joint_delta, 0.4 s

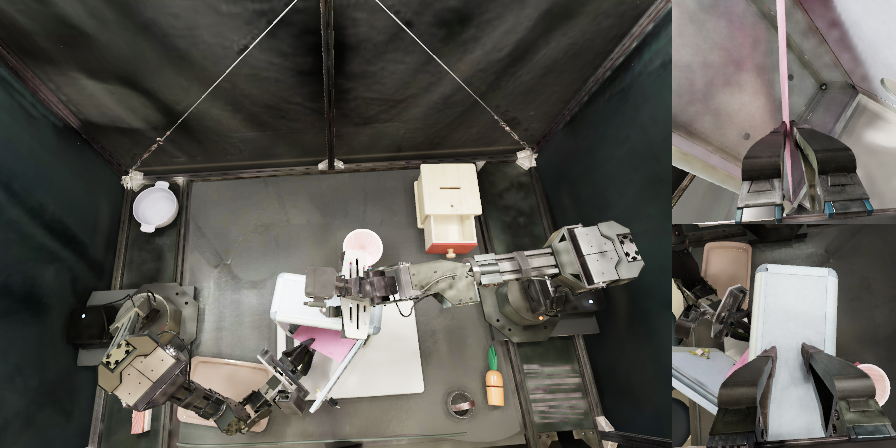R joints 4 3 -8 -6 58 11, -23 33 304, 5 60 -80, 100 -8 -1, 24. L joints -44 31 34 91 85 -116, -78 69 94, 68 -73 -6, -60 -50 -62, 1. Camera -166 22 1066, 37 -3 -93, -6 -100 0

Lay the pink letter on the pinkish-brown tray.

R502508509496510500499 L506474513533525371499
